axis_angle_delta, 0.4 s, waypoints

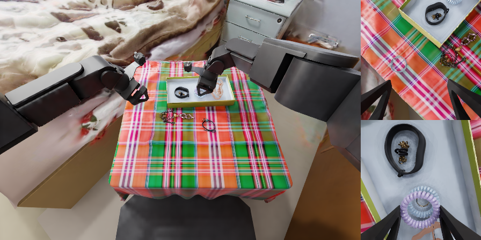R 683 -67 36, 6 24 -97, 97 -25 -1, 53. L 594 175 123, 34 -32 -88, -70 -71 -1, 82. Base. Camera 217 25 570, 50 0 -86, 0 -100 0

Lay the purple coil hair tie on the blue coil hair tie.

right position: 0.4 -0.2 -0.1; rotation: -0.20 -0.20 -0.96 1.1; gripper: 4.8
left position: 0.0 0.0 0.0; gripper: 8.2
base: 0.0 0.0 0.0
